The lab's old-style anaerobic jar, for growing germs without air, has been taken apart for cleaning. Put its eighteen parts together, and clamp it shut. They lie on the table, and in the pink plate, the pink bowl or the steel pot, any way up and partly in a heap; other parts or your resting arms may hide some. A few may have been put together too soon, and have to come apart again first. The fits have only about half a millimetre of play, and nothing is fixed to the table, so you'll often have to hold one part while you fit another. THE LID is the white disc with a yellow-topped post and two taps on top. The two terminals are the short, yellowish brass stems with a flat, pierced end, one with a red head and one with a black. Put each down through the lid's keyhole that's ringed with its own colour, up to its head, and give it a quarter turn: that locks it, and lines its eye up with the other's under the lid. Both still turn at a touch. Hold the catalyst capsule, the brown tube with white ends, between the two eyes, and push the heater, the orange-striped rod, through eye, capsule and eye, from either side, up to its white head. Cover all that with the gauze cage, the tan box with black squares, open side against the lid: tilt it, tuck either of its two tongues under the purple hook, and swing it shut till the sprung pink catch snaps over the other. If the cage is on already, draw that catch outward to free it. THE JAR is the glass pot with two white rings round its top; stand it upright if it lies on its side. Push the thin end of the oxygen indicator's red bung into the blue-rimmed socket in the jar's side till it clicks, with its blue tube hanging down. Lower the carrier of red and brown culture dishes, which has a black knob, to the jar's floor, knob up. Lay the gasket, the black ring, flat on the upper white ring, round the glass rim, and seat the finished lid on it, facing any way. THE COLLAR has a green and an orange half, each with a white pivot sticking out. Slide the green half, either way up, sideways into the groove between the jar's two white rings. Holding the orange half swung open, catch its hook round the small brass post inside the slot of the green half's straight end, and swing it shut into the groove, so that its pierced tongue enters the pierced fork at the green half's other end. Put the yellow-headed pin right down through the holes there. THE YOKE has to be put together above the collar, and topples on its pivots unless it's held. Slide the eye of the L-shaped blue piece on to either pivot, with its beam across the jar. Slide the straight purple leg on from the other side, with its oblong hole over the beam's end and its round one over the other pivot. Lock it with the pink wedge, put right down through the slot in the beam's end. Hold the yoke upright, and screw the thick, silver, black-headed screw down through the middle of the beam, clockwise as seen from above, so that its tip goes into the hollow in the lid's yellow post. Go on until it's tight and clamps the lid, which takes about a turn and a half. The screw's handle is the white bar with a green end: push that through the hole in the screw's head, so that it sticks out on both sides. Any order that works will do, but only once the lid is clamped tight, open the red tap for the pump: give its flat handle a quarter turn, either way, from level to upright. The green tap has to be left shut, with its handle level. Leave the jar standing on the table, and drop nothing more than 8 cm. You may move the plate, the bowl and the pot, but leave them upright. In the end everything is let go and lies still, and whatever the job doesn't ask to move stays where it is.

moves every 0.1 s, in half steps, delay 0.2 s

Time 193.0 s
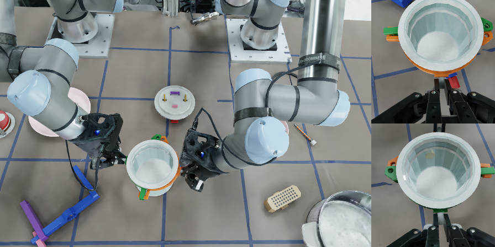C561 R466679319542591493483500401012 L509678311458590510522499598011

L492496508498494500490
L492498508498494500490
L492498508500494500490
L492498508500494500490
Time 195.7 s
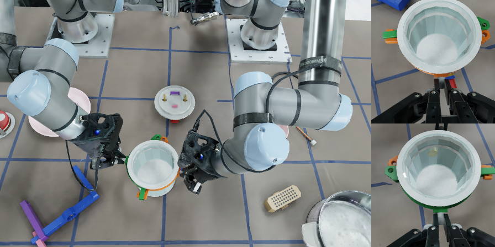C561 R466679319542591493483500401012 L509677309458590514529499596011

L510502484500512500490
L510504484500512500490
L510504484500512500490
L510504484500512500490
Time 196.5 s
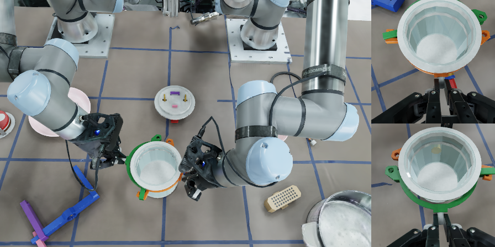C561 R466679319542590493483500401012 L510677306460590518539499592011

L508504488498508498490
L508504488500508498490
L508504488500508500490
L506504488500508500490
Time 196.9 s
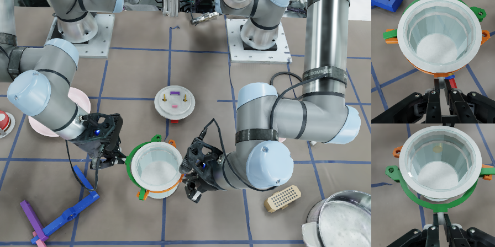C561 R466679319542590493483500401012 L511677305461590519542499591011

L506504490500508500490
L506502490500508500490
L508502490500508500490
L508502488500508500490
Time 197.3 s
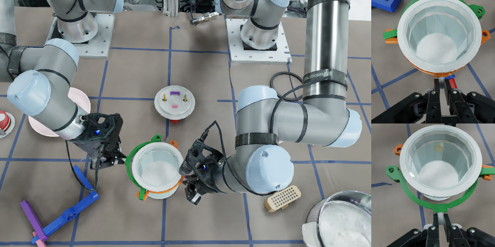C561 R466679319542591493483500401012 L511677304461590520545499589011

L508502490500506500490
L506504490
L506504492
L506504494
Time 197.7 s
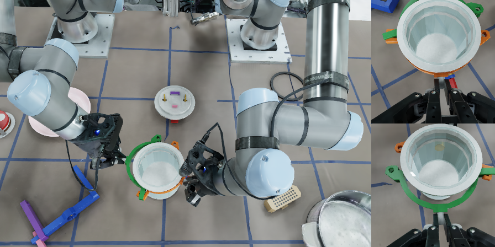C561 R466679319542591493483500401012 L511677303462590522548499588011

L506502496
L504502496
L504502496
L504502496
L502502498
hold
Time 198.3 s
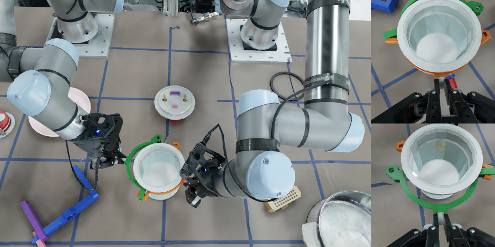C561 R466679319542591493483500401012 L511677303462590522549499587011

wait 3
R500498500500500502490 L500502502
R500498500500500504490 L500502504502498502490
L498504506502496504490
L498502508502496504490
L496502508502494504490
L496500510502494502490
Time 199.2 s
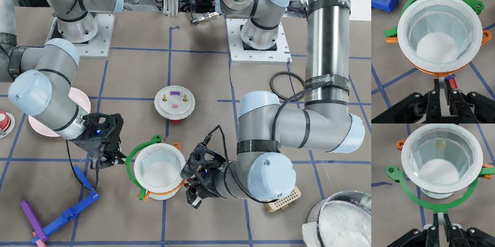C561 R466679319541591493483500401012 L512677303462590522548499588011

L496500510502494502490
L496500510502494500490
L496500510502494500490
L496500510502494500490
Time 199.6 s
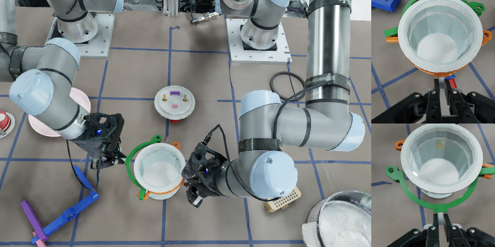C561 R466679319540591493483500401012 L512678303460589521546499589011

L496500512502492500490
L496500510
L496500508
L496500506
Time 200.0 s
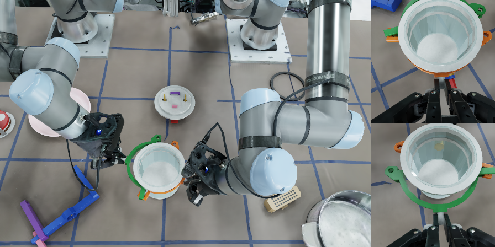C561 R466679319540591493483500401012 L511678304460589521544499590011

L496500504
L496500504
L496500504
L496500504
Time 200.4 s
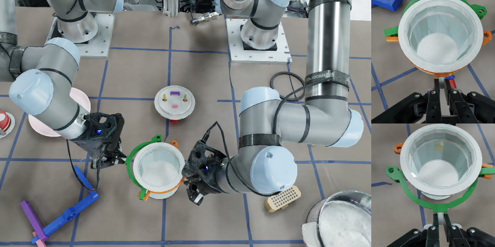C561 R466678319540591493483500401012 L511678304459589520542499591011

L496500504
L496500504
L496500504
L496500504
L496500504
L496500504
L496500504
L496500504
L496500504
L496500504
R500502500502500498490 L496500504
R500502500502500496490 L496500504
L496500506
L496500506500498500490
L496500510500494500490
L494500512500490500490
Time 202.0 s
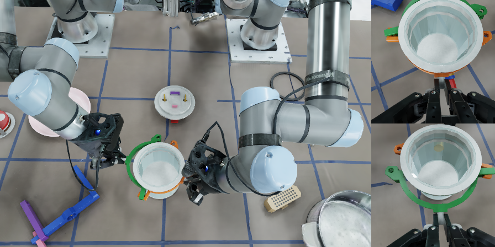C561 R466678319541591494483501401012 L511678305459589520542499591011

L494500514500488500490
L494500514500488500490
L492500516500486500490
L492500516502486500490
